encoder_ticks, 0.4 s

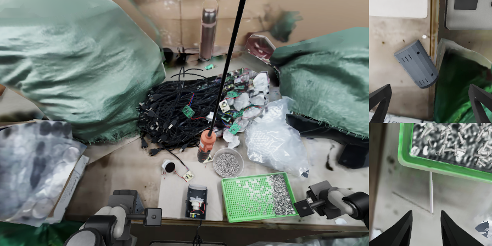R joints -7 82 -18 -103 -22 -14 -65, 379 -426 44, -1 -1 -100, 94 33 -1, 32. L joints -55 73 -74 -141 -6 58 -58, 309 184 153, 1 1 -100, -100 -2 -1, 89. Camera 296 8 788, 46 3 -89, 3 -100 -2
1968,2983,1844,873,1797,1891,1306,32,1420,2874,1203,447,1983,2713,1391,89

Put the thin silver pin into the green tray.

1973,2961,1849,890,1778,1877,1312,33,1420,2874,1203,447,1983,2713,1391,89
